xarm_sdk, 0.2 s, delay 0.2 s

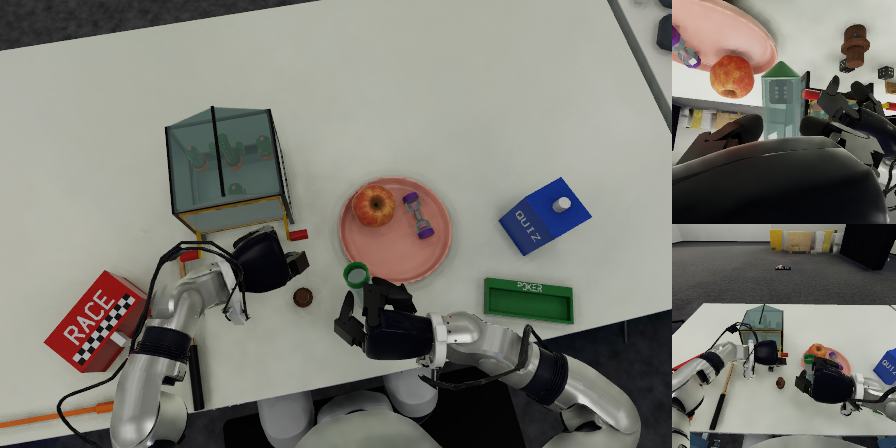R 268 -46 132, 83 19 -53, -27 96 -7, 33, tips -20 63 131, -21 101 125, -47 35 52. L 361 84 45, 35 -5 -94, -11 -99 2, 36, tips 21 62 133, 18 100 131, 49 36 55. Camera 181 6 755, 30 -5 -95, -18 -98 0
right.set_servo_cartesian([267.7, -45.5, 132.2, -172.5, 57.9, -157.9])
right.set_gripper_position(289)
right.move_thumb(-19.8, 62.8, 131.0)
right.move_index(-20.6, 101.4, 124.6)
right.move_middle(-47.4, 34.8, 52.2)
left.set_servo_cartesian([361.3, 83.7, 45.3, 179.0, -20.5, -6.2])
left.set_gripper_position(314)
left.move_thumb(21.0, 61.7, 132.6)
left.move_index(18.1, 100.5, 130.6)
left.move_middle(49.1, 36.2, 55.3)

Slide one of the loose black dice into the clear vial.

right.set_servo_cartesian([267.8, -45.6, 132.1, -172.4, 57.9, -157.9])
right.set_gripper_position(0)
right.move_thumb(-19.8, 63.4, 130.8)
right.move_index(-20.6, 101.6, 124.7)
left.set_servo_cartesian([363.9, 85.7, 31.7, 179.3, -20.6, -6.3])
left.set_gripper_position(371)
left.move_thumb(20.9, 62.5, 132.4)
left.move_index(17.8, 99.6, 130.3)
left.move_middle(49.1, 36.2, 55.2)
